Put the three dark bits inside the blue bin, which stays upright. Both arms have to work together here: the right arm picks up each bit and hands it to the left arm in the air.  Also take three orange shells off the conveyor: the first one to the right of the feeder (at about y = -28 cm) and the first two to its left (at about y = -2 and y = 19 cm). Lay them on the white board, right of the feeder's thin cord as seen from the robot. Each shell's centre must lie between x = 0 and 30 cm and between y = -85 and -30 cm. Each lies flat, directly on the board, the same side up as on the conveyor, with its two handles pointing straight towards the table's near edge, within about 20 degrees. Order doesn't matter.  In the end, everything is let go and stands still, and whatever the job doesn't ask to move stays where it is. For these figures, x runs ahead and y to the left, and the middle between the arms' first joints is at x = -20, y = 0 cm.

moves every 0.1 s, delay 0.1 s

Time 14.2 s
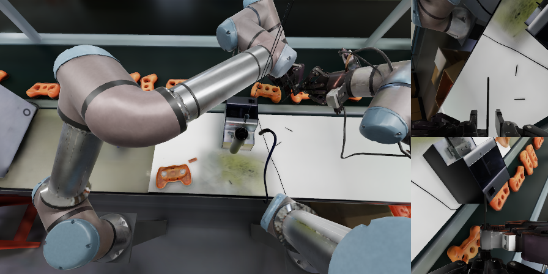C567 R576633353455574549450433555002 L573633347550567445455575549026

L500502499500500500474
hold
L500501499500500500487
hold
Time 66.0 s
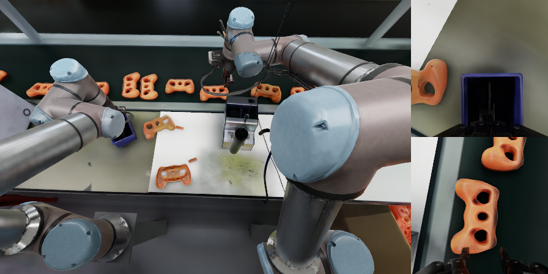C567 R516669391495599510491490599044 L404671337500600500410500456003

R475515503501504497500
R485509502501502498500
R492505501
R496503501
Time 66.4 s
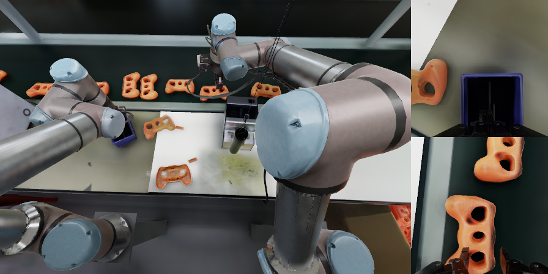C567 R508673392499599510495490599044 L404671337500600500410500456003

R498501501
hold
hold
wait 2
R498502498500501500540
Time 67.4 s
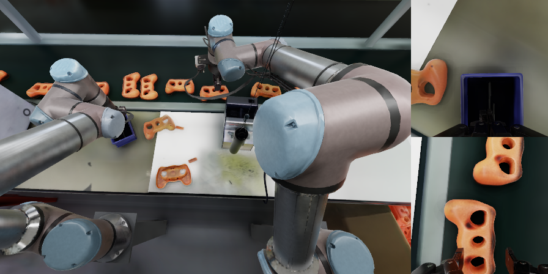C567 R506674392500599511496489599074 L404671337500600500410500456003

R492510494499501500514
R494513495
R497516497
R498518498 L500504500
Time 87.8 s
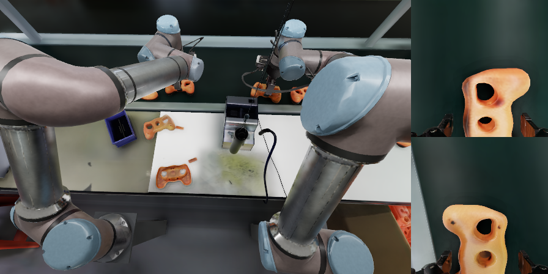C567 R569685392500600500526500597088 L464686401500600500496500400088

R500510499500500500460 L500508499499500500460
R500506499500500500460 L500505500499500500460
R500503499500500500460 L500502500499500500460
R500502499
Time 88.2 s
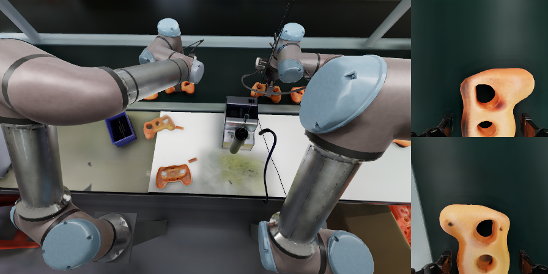C567 R569687391500600500526500597080 L464688401500600500496500400081

R500501500500500500460 L499499500500500500460
R500501500500500500460 L499499500500500500460
R500496499500500500460 L499494500500500500460
R500491499500500500460 L499490500500500500460
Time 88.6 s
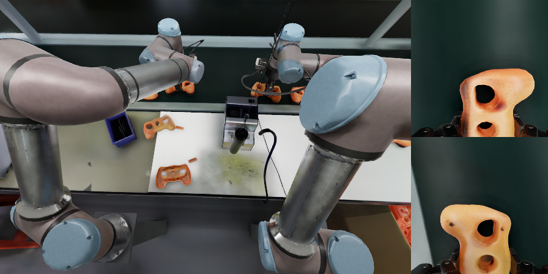C567 R569687391500600500526500597064 L464688401500600500496500400065

R500487499 L499485500
R500482499 L500481500
R500479501 L500479501
R500478502 L500478501
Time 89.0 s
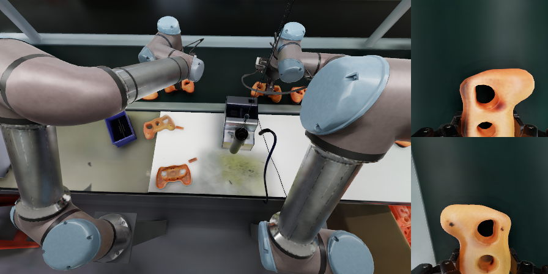C567 R569686391500600500526500597064 L464686401500600499496499400065

R500478502 L500478501
R500478501 L500478501
R500478501 L500478500
R500478501 L500478500
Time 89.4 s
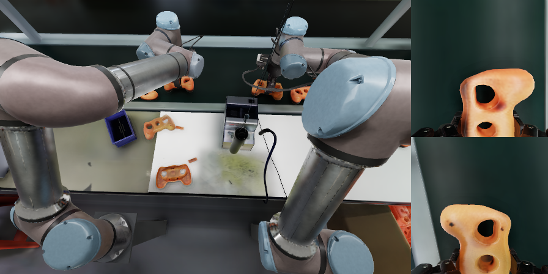C567 R569681391500600500526500597064 L464681401500600499496499400065

R500478501 L500478500
R500478501 L500478501
R500482501 L500482501
R500487501 L500487501
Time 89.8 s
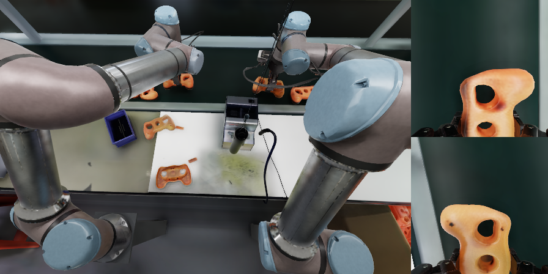C567 R569677391500600500526500597064 L464677401500600499496499400065

R500491501 L500491501
R500494501 L500494500
R500496501 L500496500
R500497501 L500497500
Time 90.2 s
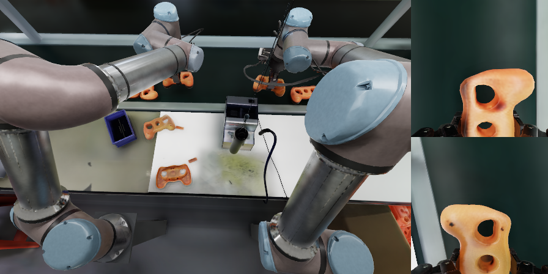C567 R569674391500600500526500597064 L464674401500600499496499400065

hold
hold
hold
L499502500
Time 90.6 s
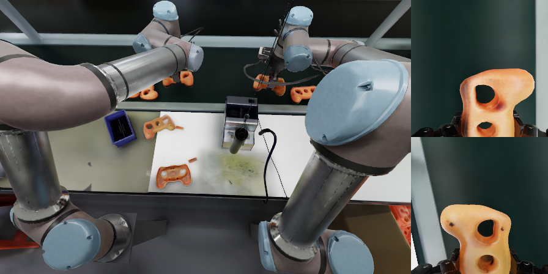C567 R569673391500600500526500597064 L464673401500600500496500400065

L499502500
L499502500
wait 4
R506501498
R523500494500499500490
R547499486500498500490
R577497477500496500490
R603494464500494500490
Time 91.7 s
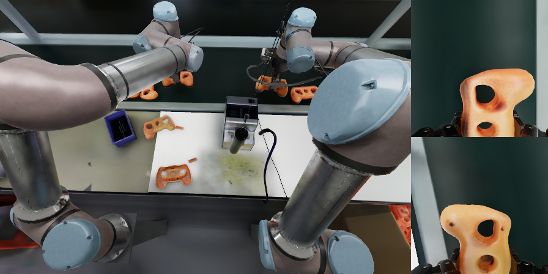C567 R573674390500600500525500597064 L464674401500600500496500400065

R623494449500492500490
R600495456500494500490
R607495444500493500490
R611496432500492500490
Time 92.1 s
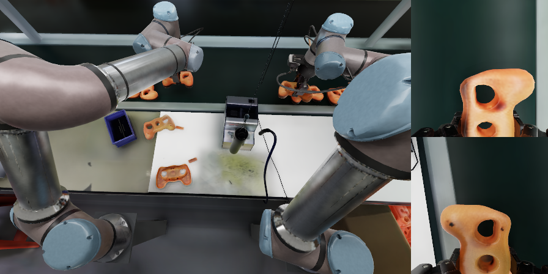C567 R602673379500600499519501598064 L464674401500600500496500400065

R588497444500494500490
R593498431500493500490
R592499421501493500490
R593499410501492500490
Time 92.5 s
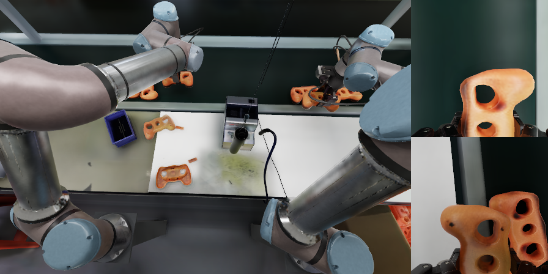C567 R622673365500600499514501599064 L464674401500600500496500400065

R572499427501493500490
R564500426500493500490
R554501431500494500490
R546501436500495500490
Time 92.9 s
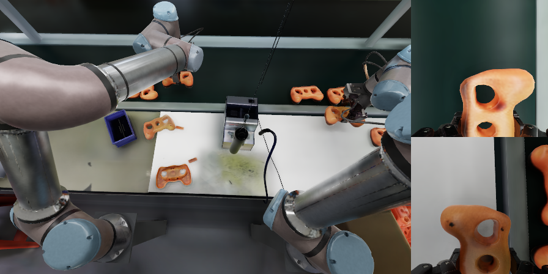C567 R641673346500600500508500600064 L464674401500600500496500400065

R536501448500496500490
R524500464
R514500478
R508499489
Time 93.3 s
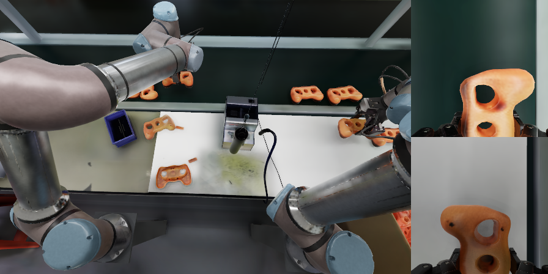C567 R650674334499600500504500600064 L464674401500600500496500400065

R504499494
R502498497
R502498498
R501498499
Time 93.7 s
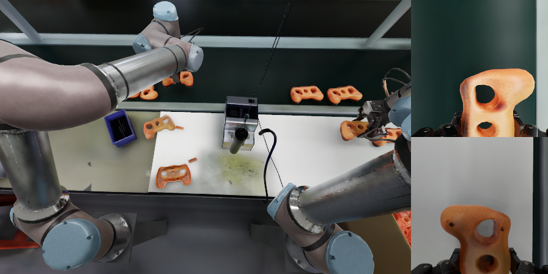C567 R651674331499600500504500600064 L464674401500600500496500400065

hold
hold
hold
hold
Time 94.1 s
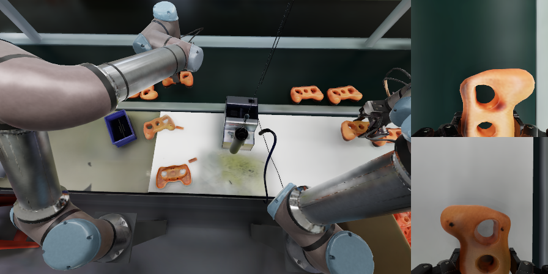C567 R652673331500600500504500600064 L464674401500600500496500400065

L519500501
L568499502
L630499496
L621502495
L659503482
L621503483
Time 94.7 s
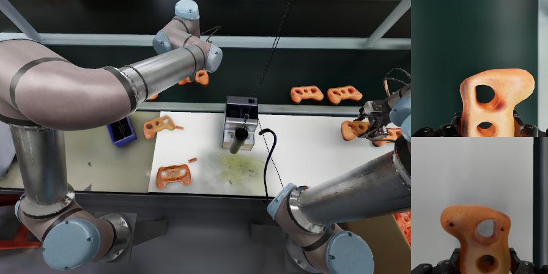C567 R652673331500600500504500600064 L486673401500600500496500400065

L637504471
L601504476
L591505474
L561504481
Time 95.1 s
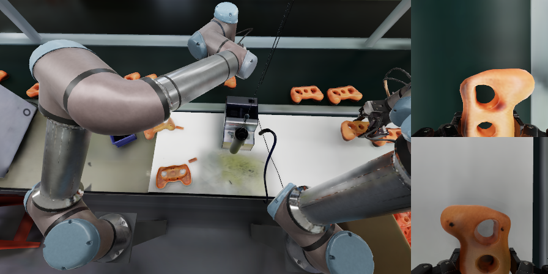C567 R651673331500600500504500600064 L519673395500600500496500400065

L539504487
L521504492
L510504495
L505504497
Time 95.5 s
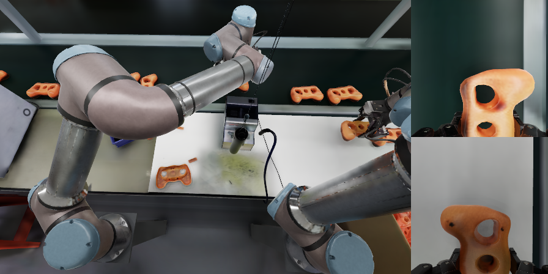C567 R651673331500600500504500600064 L528673392500600500496500400065

L502503498
L500502499
hold
L498500501
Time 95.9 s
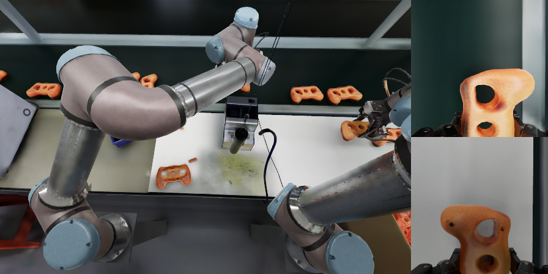C567 R651673331500600500504500600064 L529674392500600500496500400065

L498500501
L498500501
hold
hold
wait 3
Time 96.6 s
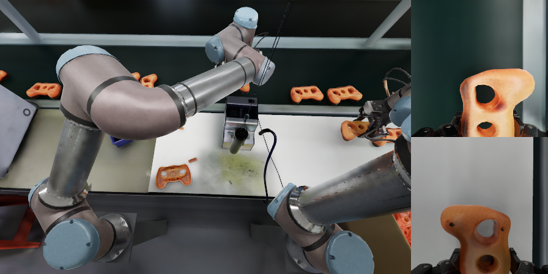C567 R651673331500600500504500600064 L529674392500600500496500400065

R500505500 L501504500
R500510500 L501509500
R500515500 L501514500
R500519500 L501518500
R500520500 L500520499
R499521500 L500521499
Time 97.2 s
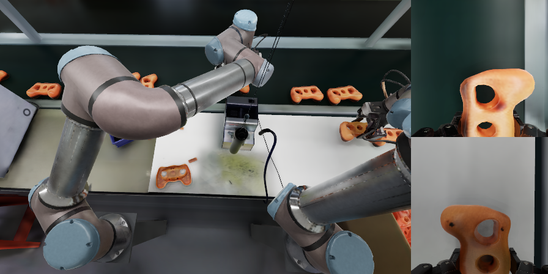C567 R652676331500600500504500600064 L529677392500600500496500400065

R499521499 L500522499
R499521499 L501522500
R499521499 L501522500
R499521499 L501522500
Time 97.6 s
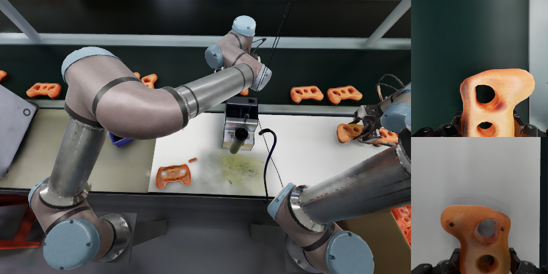C567 R652681331500600500504500600064 L529681392500600500496500400065

R499519500 L501519500
R500516500 L500516499
R500512500 L500512499
R500508500 L500508499
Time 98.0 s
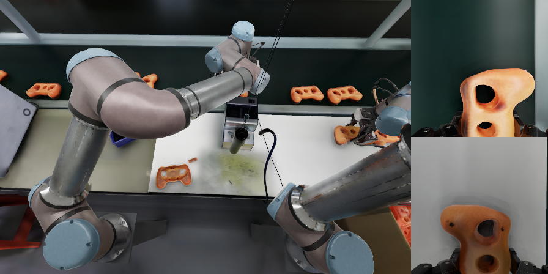C567 R652685331500600500504500600064 L529686392500600500496500400065

R499505499500500500524 L500505499500500500523
R499503499500500500524 L501503500500500500523
R499501499500500500524 L501502500500500500523
R499500499500500500524 L501500500500500500523
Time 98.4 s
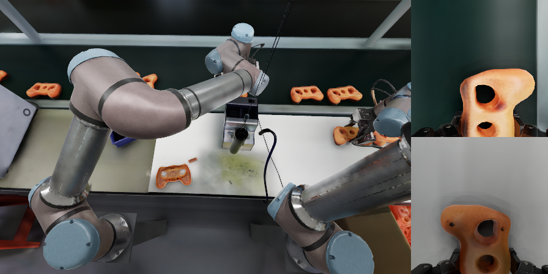C567 R652686331500600500504500600066 L529687392500600500496500400067

R500496500500500500519 L501495500500500500519
R500491500 L501490500500500500505
R500487500 L501486500
R500483500 L501482500
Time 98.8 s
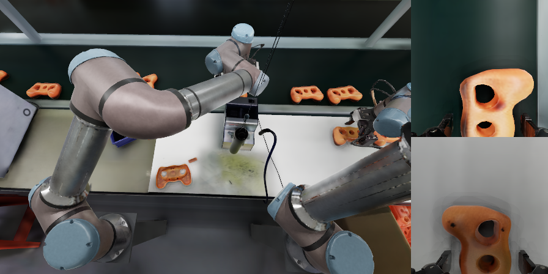C567 R651686331500600500504500600088 L528687392499600499496499400087

R501481501 L501479500
R501481501 L501478500
R501480501 L501478500
R501480501 L501477500
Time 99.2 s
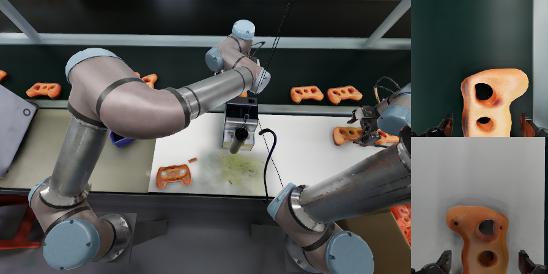C567 R651682331500600500504500600088 L529684392499600499496499400087

R501480501 L501477500
R501480501 L501477501
R501480501 L501477501
R501480501 L501478501
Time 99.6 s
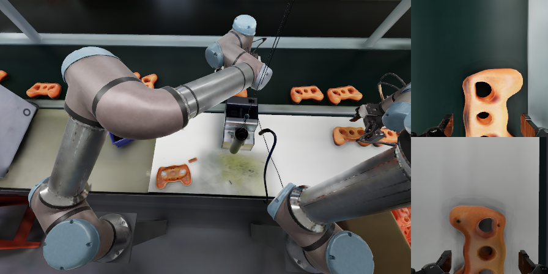C567 R651678331500600500504500600088 L529680392499600499496499400087

R500485500 L500482500
R500489500 L500486500
R500493500 L500490500
R501495501 L500493500
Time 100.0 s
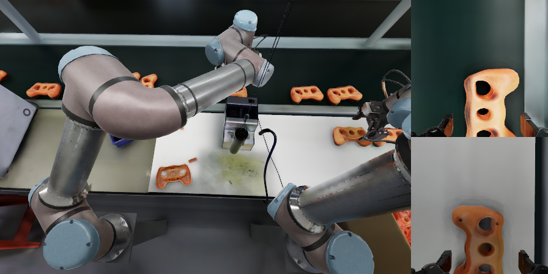C567 R651675331500600500504500600088 L529676392499600499496499400087

R501497501 L501494501
R501497501 L501495501
L501495501
L500496500
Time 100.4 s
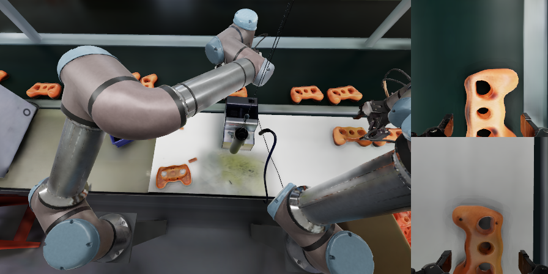C567 R651674331500600500504500600088 L529675392500600500496499400087

L500498500
hold
hold
hold
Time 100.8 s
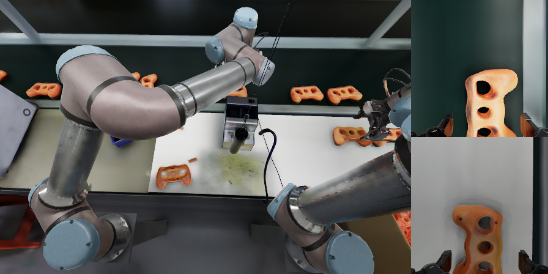C567 R652673331500600500504500600088 L529674392500600500496500400087

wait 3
L489497502
L461486506
L420472510
L375457510
L390463507
L365458499
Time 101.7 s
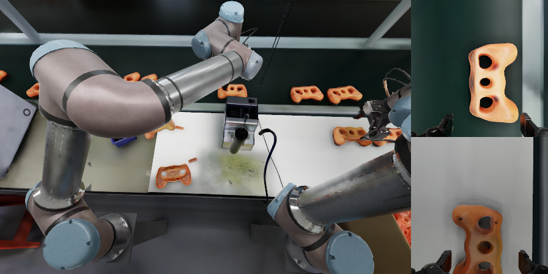C567 R652674331500600500504500600088 L513669394500600500496500400087

L399469496
L378466486
L368466477
L393474479
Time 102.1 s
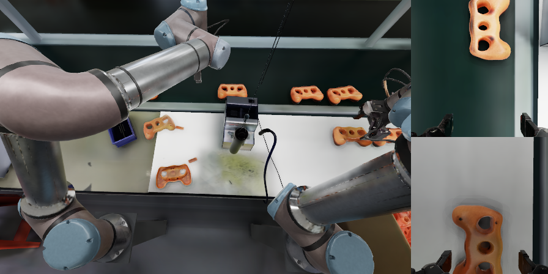C567 R652674331500600500504500600088 L484660393500600500496500400087

L396476474
L419483476
L443488482
L464493488
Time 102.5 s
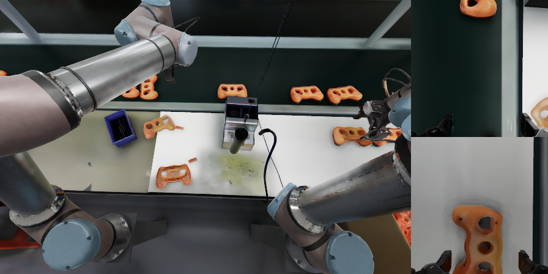C567 R652674331500600500504500600088 L459654388500600500496500400087

L480496493
L490498497
L495499499
L497499500
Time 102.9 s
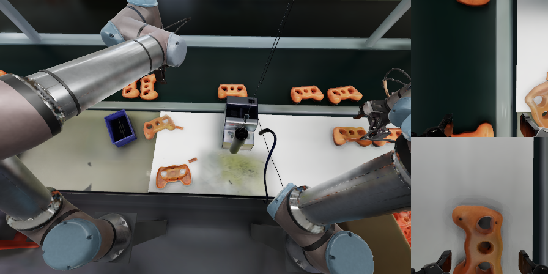C567 R652674331500600500504500600088 L453653385500600500496500400087

hold
hold
hold
hold
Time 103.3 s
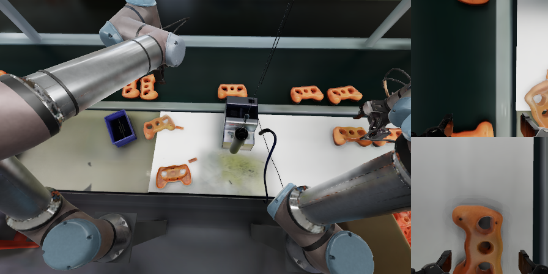C567 R652674331500600500504500600088 L452653385500600500496500400087

R497500505
R487499519
R472498541
R450497566
R424497589
R434497576
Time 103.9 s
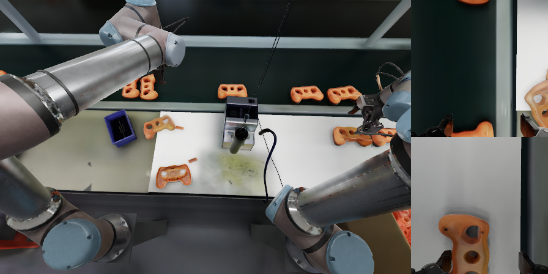C567 R646673340500600500504500600088 L452653385500600500496500400087

R411498587
R386498594
R403499576
R375500581
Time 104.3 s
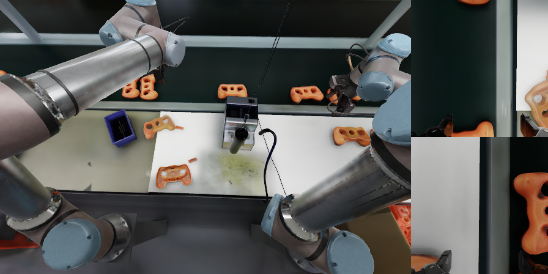C567 R626672361500600500504500600088 L452653385500600500496500400087

R403501557
R375502561
R403502544
R373503546
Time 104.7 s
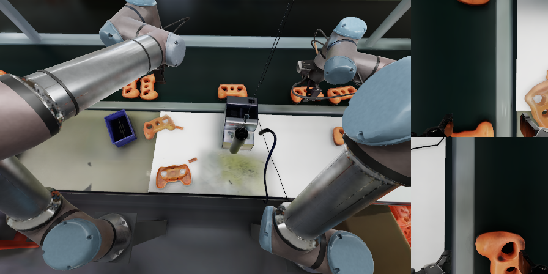C567 R596673379500600500504500600088 L452653385500600500496500400087

R401502533
R375504532
R359505527
R384504519
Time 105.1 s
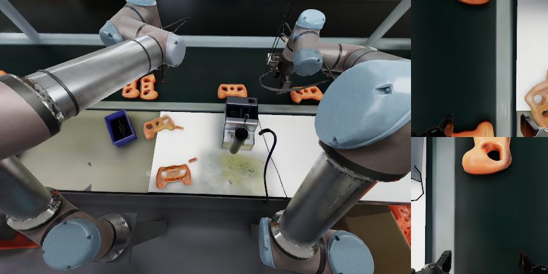C567 R572673387500600500504500600088 L452653385500600500496500400087

R379505513
R390505506
R409504503
R435503501
